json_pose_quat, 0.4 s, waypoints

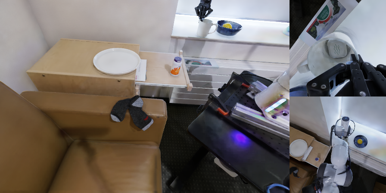R 610 -416 87, -7 0 -100, 100 -6 -7, 6. Camera 107 628 417, 48 -50 -72, -68 -73 5
{"arm": {"position": [0.610, -0.416, 0.087], "rotation": [0.023, -0.729, -0.684, 0.028], "gripper": 0.006}}

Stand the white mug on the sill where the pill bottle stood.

{"arm": {"position": [0.607, -0.415, 0.088], "rotation": [0.028, -0.728, -0.684, 0.029], "gripper": 0.000}}
